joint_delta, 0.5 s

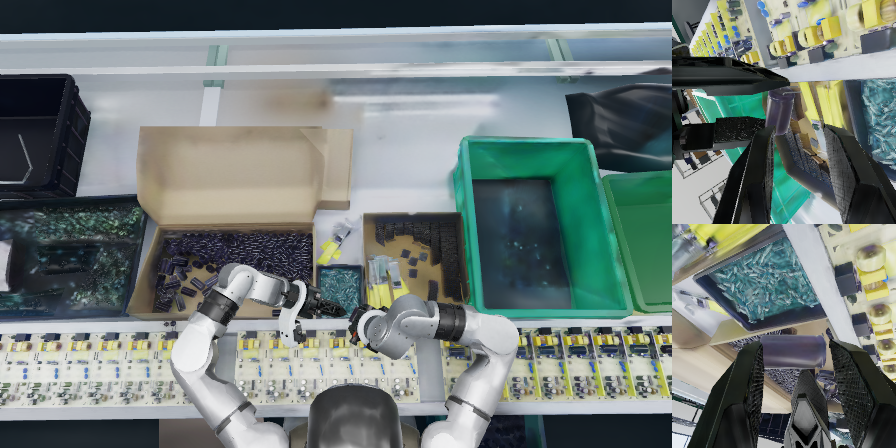R joints -95 -50 61 -22 -38 -67 60, 237 -17 153, 35 28 -89, -86 48 -18, 35. L joints -91 62 -75 17 40 -74 5, 245 26 159, -14 -78 -61, 33 54 -77, 27. Camera 78 21 1006, 39 0 -92, -1 -100 -1

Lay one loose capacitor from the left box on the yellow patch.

R397469639571777610591494 L552538416538289602417499
